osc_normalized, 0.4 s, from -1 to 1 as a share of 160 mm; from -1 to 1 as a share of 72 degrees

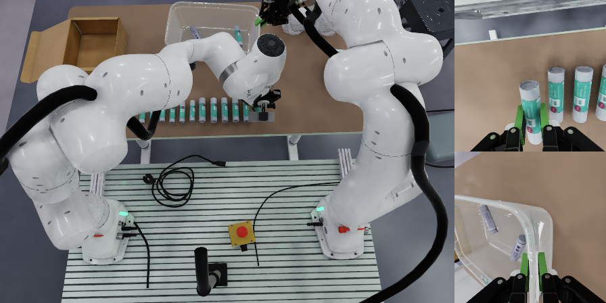R 664 -160 97, 6 64 -77, -7 -77 -64, 15. L 351 -136 54, 8 0 -100, -1 100 0, 22. Camera -163 -17 1006, 34 -1 -94, -3 -100 0

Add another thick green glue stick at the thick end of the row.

[0.000, 0.000, 0.000, 0.000, 0.000, 0.000, 1.00, 0.000, 0.002, -0.167, 0.000, 0.000, 0.000, 1.00]
